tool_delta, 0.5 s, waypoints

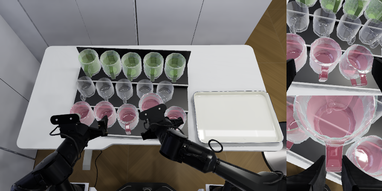R 39 681 243, -12 82 56, 93 -11 36, 18. L -195 633 235, 13 61 78, 98 -20 -1, 99. Camera 881, -2 89 46, 100 2 0

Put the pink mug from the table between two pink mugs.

R464475550494481530482 L500500500500500500501
